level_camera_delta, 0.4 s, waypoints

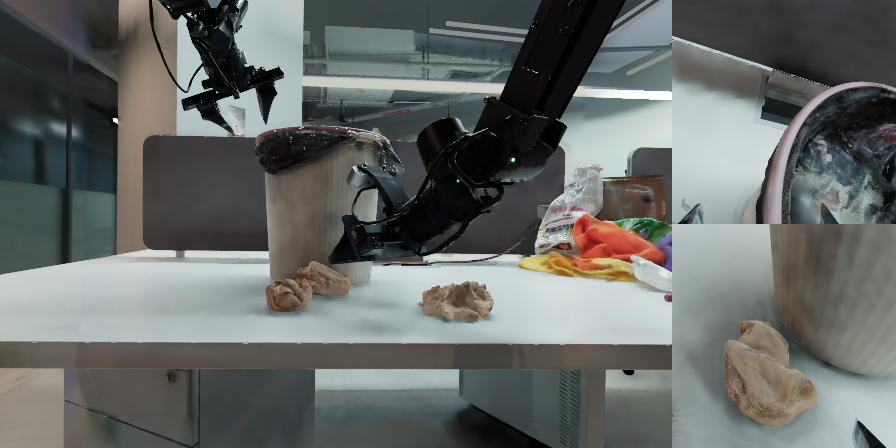R 30 51 509, -66 48 57, 66 0 75, 88. L -163 -173 657, 10 53 84, 91 -38 13, 57. Camera 112, 0 1 100, 100 -2 0

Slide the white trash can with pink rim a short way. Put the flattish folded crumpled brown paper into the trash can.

R458557531501495500500 L516543524499500500499
